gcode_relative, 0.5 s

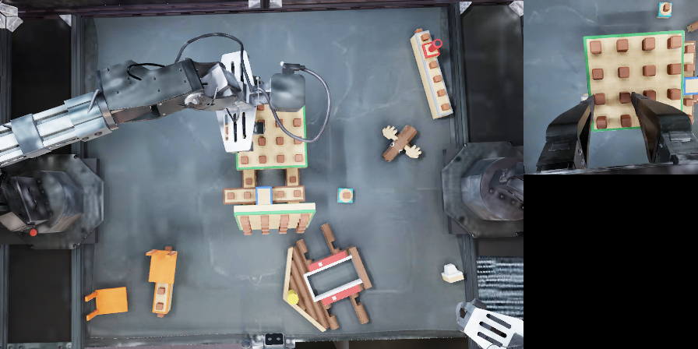R -218 -344 189, -1 0 -100, -51 -86 1, 58. L 143 20 191, 1 -41 -91, -100 -1 0, 45. Camera -8 15 856, 7 1 -100, -3 -100 -1

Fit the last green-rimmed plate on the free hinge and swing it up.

T1 G91 G1 X0.0 Y0.0 Z0.0 A0.0 B0.0 C0.0 S58.3
T2 G91 G1 X-0.4 Y0.8 Z-3.4 A0.0 B0.0 C0.0 S0.0
